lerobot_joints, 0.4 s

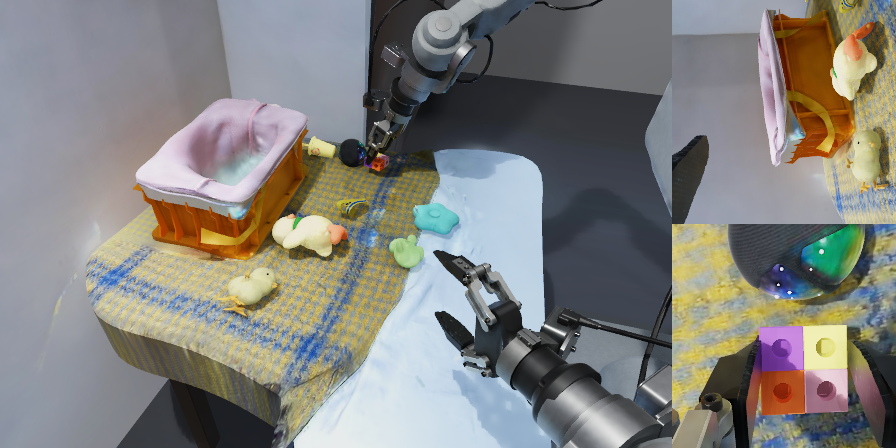R joints -10 29 -57 100 123 -10 55, 470 -311 41, 33 -11 -94, -34 -94 -1, 43. L joints 66 -7 38 -112 46 4 -48, 289 169 190, 69 -70 -16, -16 7 -99, 88. Camera 291 561 601, 22 -73 -65, -96 -29 0
{"right_j1.pos": -10.2, "right_j2.pos": 29.4, "right_j3.pos": -56.5, "right_j4.pos": 100.2, "right_j5.pos": 123.3, "right_j6.pos": -9.9, "right_j7.pos": 55.2, "right_grip.pos": 43, "left_j1.pos": 66.4, "left_j2.pos": -7.0, "left_j3.pos": 38.1, "left_j4.pos": -112.3, "left_j5.pos": 45.8, "left_j6.pos": 4.4, "left_j7.pos": -47.8, "left_grip.pos": 88}

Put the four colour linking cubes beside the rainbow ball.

{"right_j1.pos": -13.2, "right_j2.pos": 30.3, "right_j3.pos": -54.9, "right_j4.pos": 98.0, "right_j5.pos": 121.5, "right_j6.pos": -10.3, "right_j7.pos": 54.2, "right_grip.pos": 58, "left_j1.pos": 66.4, "left_j2.pos": -7.0, "left_j3.pos": 38.1, "left_j4.pos": -112.3, "left_j5.pos": 45.8, "left_j6.pos": 4.4, "left_j7.pos": -47.8, "left_grip.pos": 88}
